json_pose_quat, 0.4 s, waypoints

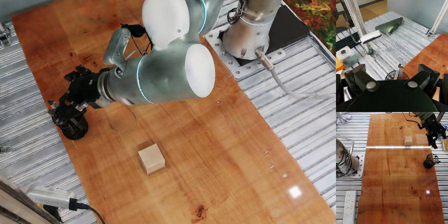R 663 42 247, 60 -56 -57, -68 -73 0, 93. Camera 633 544 995, -23 -39 -89, -88 48 2
{"arm": {"position": [0.663, 0.042, 0.247], "rotation": [0.167, 0.825, -0.324, 0.432], "gripper": 0.093}}

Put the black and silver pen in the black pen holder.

{"done": true}
